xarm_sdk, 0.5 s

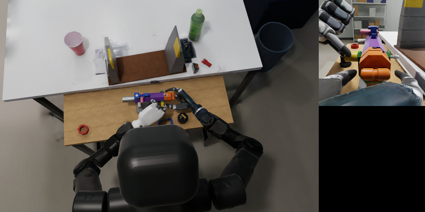R 443 -82 44, 5 100 -1, 100 -5 1, 61, tips -19 87 159, -24 165 173, -25 101 110, -42 106 103, -57 111 98. L 407 -57 62, 69 -49 -53, -6 -77 64, 15, tips 7 96 164, 3 128 176, 26 102 112, 42 102 104, 58 110 101. Camera 7 -12 1219, 32 -2 -95, -11 -99 -1
right.set_servo_cartesian([442.7, -81.9, 43.5, 131.5, -89.0, 135.7])
right.set_gripper_position(696)
right.move_thumb(-19.4, 87.3, 158.8)
right.move_index(-24.4, 165.4, 172.6)
right.move_middle(-24.8, 100.7, 109.6)
right.move_ring(-41.7, 105.6, 103.0)
right.move_little(-57.1, 111.3, 97.9)
left.set_servo_cartesian([407.0, -56.7, 61.8, 130.0, -33.9, 29.3])
left.set_gripper_position(167)
left.move_thumb(6.5, 96.3, 163.6)
left.move_index(3.3, 128.4, 176.3)
left.move_middle(26.0, 101.9, 112.2)
left.move_ring(42.1, 102.5, 103.6)
left.move_little(57.8, 109.6, 101.0)

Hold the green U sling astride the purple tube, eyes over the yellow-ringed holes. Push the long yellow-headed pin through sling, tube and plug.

right.set_servo_cartesian([440.6, -92.7, 44.7, 169.7, -88.4, 97.7])
right.set_gripper_position(763)
right.move_thumb(-19.3, 88.0, 158.7)
right.move_index(-24.4, 164.6, 172.6)
left.set_servo_cartesian([407.1, -56.7, 61.9, 130.0, -33.9, 29.3])
left.set_gripper_position(0)
left.move_thumb(6.6, 96.2, 163.6)
left.move_index(3.3, 128.2, 176.2)
